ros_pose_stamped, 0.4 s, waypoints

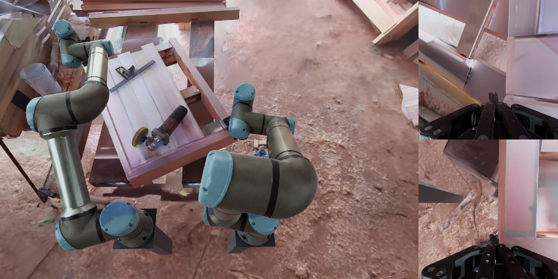R 391 -196 85, -1 -1 -100, 90 45 -1, 0. L 877 619 101, 34 14 -93, -83 -41 -37, 0. Camera -174 -48 1048, 50 -2 -87, -1 -100 1
right_pose: {position: {x: 0.3907, y: -0.1958, z: 0.0850}, orientation: {x: -0.527, y: -0.850, z: 0.005, w: 0.004}}
right_gripper: {position: 0.0000}
left_pose: {position: {x: 0.8766, y: 0.6189, z: 0.1006}, orientation: {x: -0.833, y: 0.520, z: -0.109, w: 0.154}}
left_gripper: {position: 0.0000}

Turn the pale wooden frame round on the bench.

right_pose: {position: {x: 0.4102, y: -0.2013, z: 0.0873}, orientation: {x: -0.510, y: -0.860, z: -0.001, w: -0.004}}
left_pose: {position: {x: 0.8646, y: 0.6238, z: 0.0949}, orientation: {x: -0.843, y: 0.511, z: -0.099, w: 0.138}}
left_gripper: {position: 0.0002}
